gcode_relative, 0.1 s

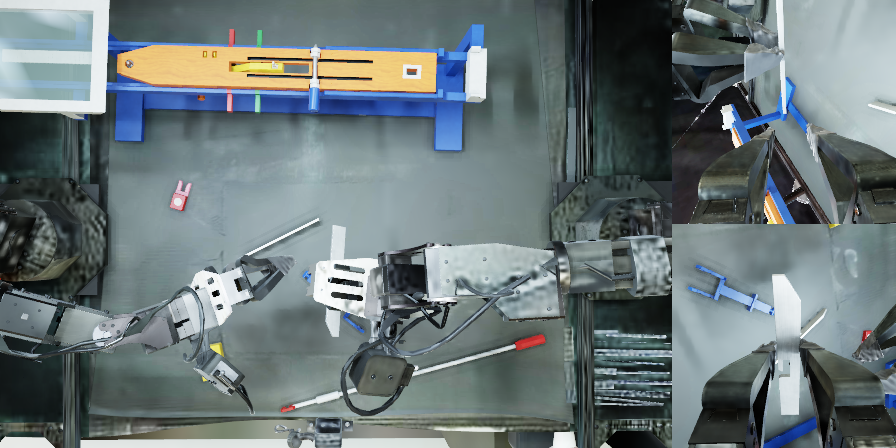R -69 -17 196, -21 42 -88, 19 90 38, 16. L -31 54 207, 26 -82 -50, -20 46 -86, 25. Camera 10 -13 839, 2 0 -100, 0 -100 0

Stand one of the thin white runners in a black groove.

T1 G91 G1 X1.1 Y1.0 Z1.6 A0.2 B0.2 C-0.8 S0.0
T2 G91 G1 X-0.2 Y-2.4 Z-1.6 A0.0 B0.0 C0.0 S24.2
